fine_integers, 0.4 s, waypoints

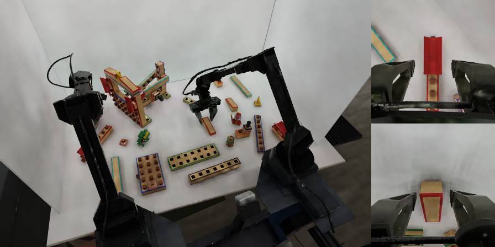R 393 -166 22, -26 0 -97, 0 -100 0, 51. L 453 367 147, -33 33 -89, 70 72 1, 56. Camera -220 190 828, 60 -24 -76, -38 -92 -1
39324,-16559,2212,31131,-22,-4141,5119,45266,36653,14675,-10052,-24912,-2620,5557

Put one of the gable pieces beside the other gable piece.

39263,-16442,2198,31146,48,-4158,4628,45249,36636,14650,-10044,-24910,-2604,5574
